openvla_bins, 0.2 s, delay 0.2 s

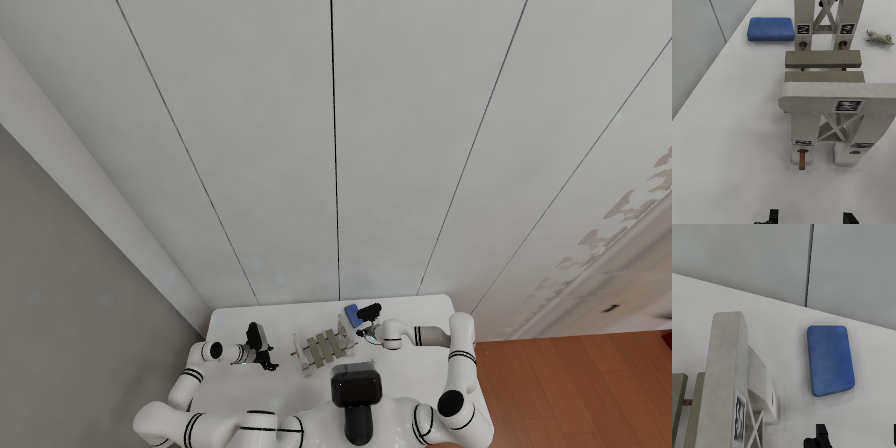R 130 444 1271, -16 26 95, 92 -30 23, 61. L -246 516 1163, 36 42 83, 40 73 -55, 61. Camera 1355, -2 -66 -75

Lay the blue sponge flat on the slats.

125 125 134 128 128 128 255 128 128 128 128 128 128 253
